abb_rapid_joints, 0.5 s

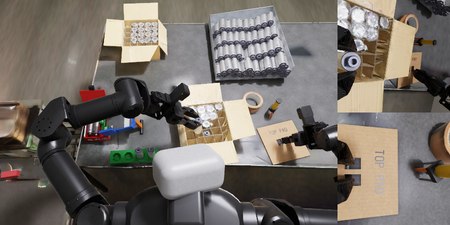R joints 58 -87 -48 -101 -77 55 11, 391 -515 47, 33 9 -94, 25 -97 0, 22. L joints 86 138 91 -112 92 44 -11, 403 -80 221, 4 -76 -65, -97 -18 16, 32. Camera -38 29 1153, 46 2 -89, 1 -100 -1
T_ROB_R: MoveAbsJ [57.7,-87.3,-48.4,-100.9,-76.9,54.9,10.6], vmax, fine, tool0;
T_ROB_R: g_MoveTo 21.6;
T_ROB_L: MoveAbsJ [85.8,137.6,90.8,-112.5,92.0,43.8,-11.0], vmax, fine, tool0;
T_ROB_L: g_MoveTo 32.2;

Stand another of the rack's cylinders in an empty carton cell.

T_ROB_R: g_MoveTo 20.6;
T_ROB_L: MoveAbsJ [86.1,138.5,90.9,-111.7,91.9,43.0,-11.0], vmax, fine, tool0;
T_ROB_L: g_MoveTo 0.0;
